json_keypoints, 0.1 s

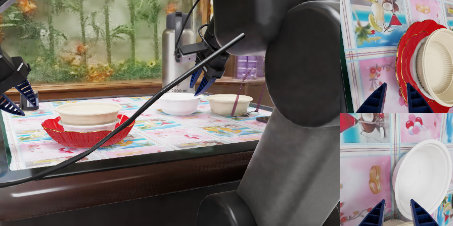R 505 -141 88, 55 14 -82, 83 0 56, 31. L 346 342 89, 43 -56 -71, -16 -82 55, 25. Camera -490 409 222, 89 -42 -18, -42 -91 0
{"right": {"points": [438.8, -157.4, 186.6, 484.0, -140.9, 73.7, 526.6, -140.8, 102.4]}, "left": {"points": [294.9, 409.6, 173.7, 342.9, 323.7, 101.4, 350.0, 360.4, 76.4]}}

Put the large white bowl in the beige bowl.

{"right": {"points": [456.1, -153.0, 161.6, 501.0, -136.7, 48.6, 543.8, -136.5, 77.4]}, "left": {"points": [295.1, 409.6, 173.9, 343.0, 323.5, 101.7, 350.1, 360.7, 76.5]}}
